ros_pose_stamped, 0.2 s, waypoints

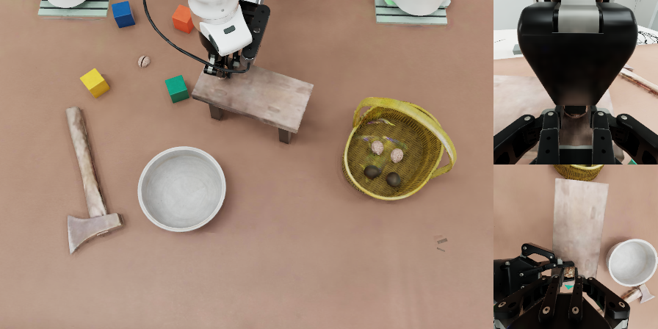R 381 -27 225, 0 0 -100, 97 -26 0, 26. L 379 -27 208, 93 -25 -28, -26 -97 1, 32. Camera 873 49 1033, -31 -2 -95, -3 100 -1
right_pose: {position: {x: 0.3810, y: -0.0267, z: 0.2254}, orientation: {x: -0.793, y: -0.610, z: -0.002, w: 0.000}}
right_gripper: {position: 0.0263}
left_pose: {position: {x: 0.3787, y: -0.0266, z: 0.2083}, orientation: {x: 0.795, y: -0.103, z: 0.593, w: 0.080}}
left_gripper: {position: 0.0318}

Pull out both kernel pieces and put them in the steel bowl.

right_pose: {position: {x: 0.3790, y: -0.0268, z: 0.2294}, orientation: {x: -0.794, y: -0.608, z: -0.002, w: -0.001}}
right_gripper: {position: 0.0000}
left_pose: {position: {x: 0.3773, y: -0.0236, z: 0.2044}, orientation: {x: 0.798, y: -0.102, z: 0.590, w: 0.075}}
left_gripper: {position: 0.0000}
